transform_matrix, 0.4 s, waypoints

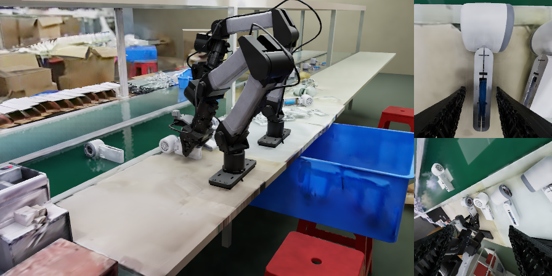R 258 -96 186, 10 51 -85, -45 -74 -50, 93. L 187 125 26, 39 -1 -92, -6 -100 -1, 55. Camera -411 1085 460, 46 -83 -33, -87 -49 0
right matrix: 0.888 -0.449 0.100 0.258 -0.433 -0.741 0.514 -0.096 -0.157 -0.500 -0.852 0.186; gripper: 0.093
left matrix: 0.920 -0.062 0.387 0.187 -0.062 -0.998 -0.014 0.125 0.387 -0.011 -0.922 0.026; gripper: 0.055

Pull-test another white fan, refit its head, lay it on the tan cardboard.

right matrix: 0.888 -0.450 0.099 0.259 -0.433 -0.740 0.515 -0.096 -0.158 -0.500 -0.851 0.186; gripper: 0.094
left matrix: 0.909 -0.071 0.411 0.195 -0.066 -0.997 -0.026 0.122 0.411 -0.004 -0.911 0.026; gripper: 0.056
